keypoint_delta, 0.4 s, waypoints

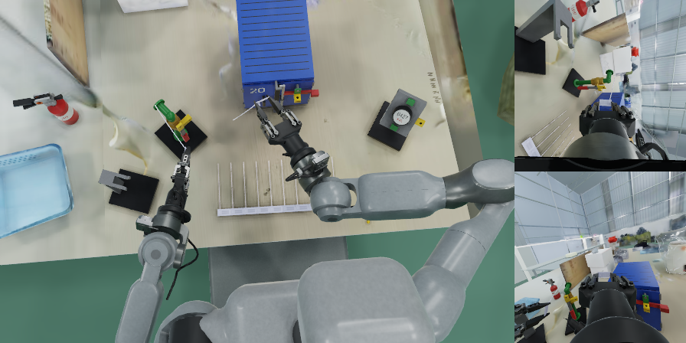R 10 1184 423, -53 15 84, 84 20 50, 37. L -187 1272 309, 13 37 92, 14 -92 36, 37. Camera 1492, 0 98 20, 100 0 0

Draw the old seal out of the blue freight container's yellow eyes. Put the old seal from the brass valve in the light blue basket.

R464541487493477492477490492 L449469517474527495482515487
